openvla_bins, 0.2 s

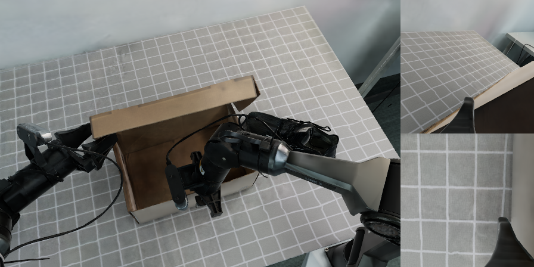R -6 141 703, -22 55 80, -31 -82 48, 34. L -206 1 629, 62 -57 55, 76 23 -61, 77. Camera 810, 0 -46 -89

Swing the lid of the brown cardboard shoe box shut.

146 119 130 127 128 134 87 128 128 128 128 128 128 196
